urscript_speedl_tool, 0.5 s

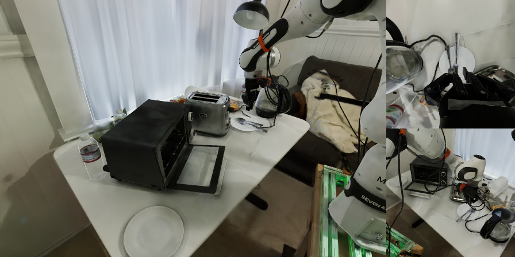R 317 445 962, 5 100 -5, -73 0 -68, 22. Camera 563, 1 52 85, 100 -2 0

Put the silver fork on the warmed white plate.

speedl(in_tool([0.039, -0.001, 0.141, 0.01, -0.01, -0.10]), a=5)
rq_move(193)
